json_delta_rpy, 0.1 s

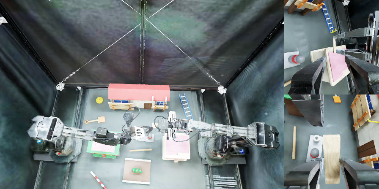R 89 -107 200, 21 63 -75, 97 -4 23, 25. L 63 -46 232, 44 -74 -51, -18 -63 76, 34. Camera -216 4 1238, 43 -1 -90, 2 -100 2

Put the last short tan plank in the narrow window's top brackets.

{"right": {"grip": 0.30}, "left": {"position": {"x": 3.3, "y": -5.6, "z": -3.4}}}
